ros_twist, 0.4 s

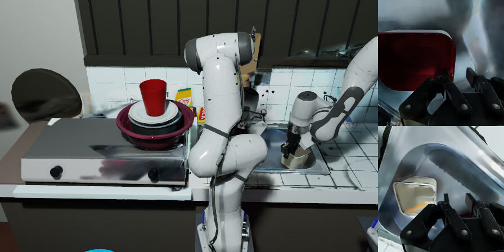R 424 -25 134, 20 1 -98, -58 81 -11, 40. L 479 224 114, 13 13 -98, -86 51 -5, 42. Camera -837 401 1057, 85 3 -53, 3 -100 0

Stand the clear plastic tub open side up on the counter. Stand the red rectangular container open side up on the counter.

right_twist: {linear: {x: 0.090, y: -0.038, z: 0.007}, angular: {x: 0.00, y: 0.00, z: -0.03}}
right_gripper: {position: 0.040}
left_twist: {linear: {x: 0.007, y: 0.002, z: -0.043}, angular: {x: 0.00, y: 0.00, z: 0.00}}
left_gripper: {position: 0.042}
